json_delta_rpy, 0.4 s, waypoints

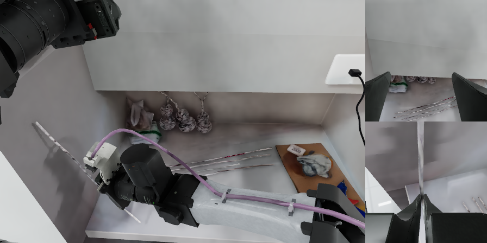R 174 174 211, 36 87 -34, 93 -34 11, 4. L 238 131 602, 99 -12 6, -13 -97 21, 87. Camera -163 -23 720, 76 1 -65, 1 -100 0

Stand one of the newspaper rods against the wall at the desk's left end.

{"right": {"position": {"x": 8.2, "y": 11.1, "z": -3.9}, "rotation": {"roll": 1.4, "pitch": -1.0, "yaw": -3.8}, "grip": 0.00}, "left": {"position": {"x": 0.0, "y": 0.0, "z": -0.1}, "rotation": {"roll": 0.1, "pitch": 0.1, "yaw": 0.0}}}
